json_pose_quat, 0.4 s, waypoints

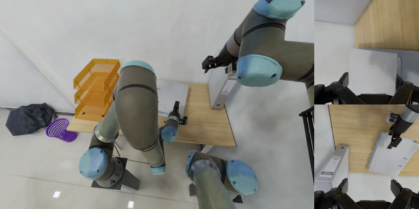R 379 -220 436, 49 3 -87, -4 100 1, 88. L 427 -76 87, 89 -18 -41, -41 8 -91, 88. Camera -102 -11 771, 63 9 -77, 9 -100 -5
{"right": {"position": [0.379, -0.220, 0.436], "rotation": [0.253, -0.020, 0.967, 0.009], "gripper": 0.088}, "left": {"position": [0.427, -0.076, 0.087], "rotation": [0.342, -0.531, 0.652, -0.420], "gripper": 0.088}}

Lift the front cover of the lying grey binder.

{"left": {"position": [0.443, -0.051, 0.188]}}
